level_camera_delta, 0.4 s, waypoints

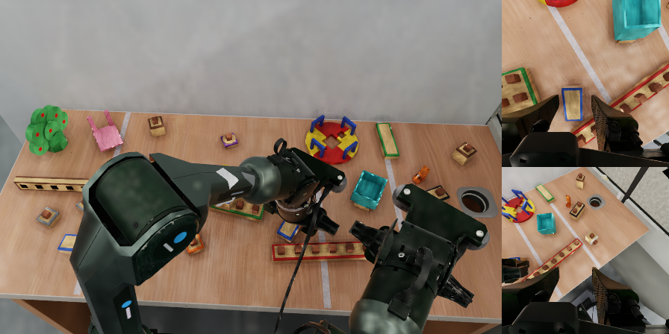R 230 570 233, 29 89 35, 78 -1 -63, 52. L 88 682 368, 15 96 22, 83 0 -56, 54. Camera 712, 0 81 58, 100 0 0

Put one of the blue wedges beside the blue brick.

R500500500500500500501 L496505499499499501457
